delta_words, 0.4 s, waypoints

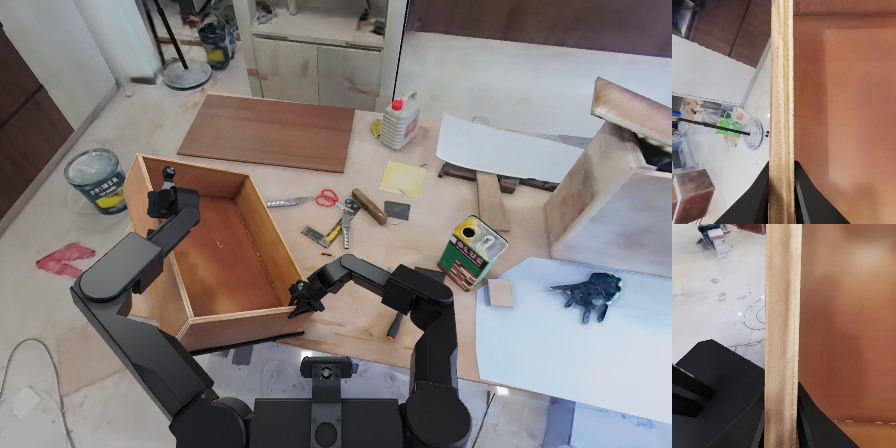R -129 1103 437, -74 51 -45, -51 3 86, 17. L -513 897 661, -73 64 24, 68 65 35, 15. Camera 1278, 0 82 57, 100 -1 0

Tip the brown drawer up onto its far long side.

R right 20 away 10 tipnear 4 cw 1 tipleft 6 close 17 L right 60 up 50 away 40 cw 2 tipleft 7 close 8
